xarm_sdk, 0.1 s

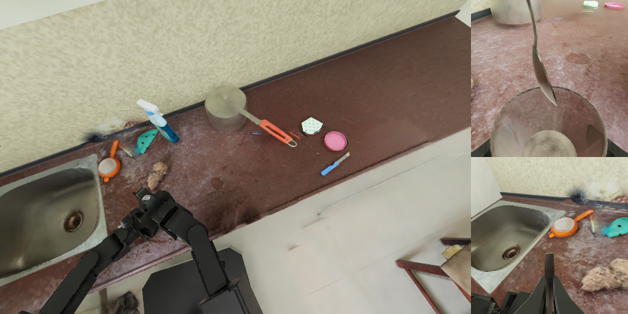R 539 -84 208, 68 69 -26, 64 -73 -25, 6. L 516 -77 73, 49 -82 -29, -86 -51 0, 60. Base. Camera 351 -360 773, 37 -7 -92, -29 -95 -5
right.set_servo_cartesian([539.4, -83.8, 207.8, -136.3, -68.9, -0.2])
right.set_gripper_position(49)
left.set_servo_cartesian([516.3, -77.5, 73.1, -179.9, -73.0, -59.4])
left.set_gripper_position(508)
base.move(0.0, 0.0, 0.0)

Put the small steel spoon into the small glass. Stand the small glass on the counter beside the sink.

right.set_servo_cartesian([539.4, -83.6, 206.8, -134.5, -69.3, -1.9])
right.set_gripper_position(0)
left.set_servo_cartesian([516.3, -77.5, 73.1, -179.9, -72.9, -59.2])
left.set_gripper_position(409)
